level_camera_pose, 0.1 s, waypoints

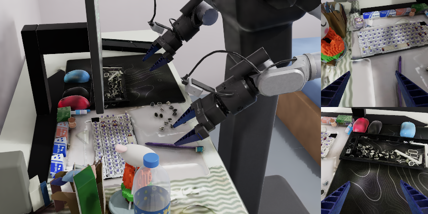R -50 588 1344, -76 60 -24, -31 -1 95, 94. L 43 583 864, -82 58 -2, -1 2 100, 88. Camera 688, 0 50 87, 100 0 0
R488647586424560476469499595094 L511646466418558498499502600088

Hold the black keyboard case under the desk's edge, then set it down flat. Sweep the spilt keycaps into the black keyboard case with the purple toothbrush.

R484647596424560475468498595090 L511649469418558498499501600081
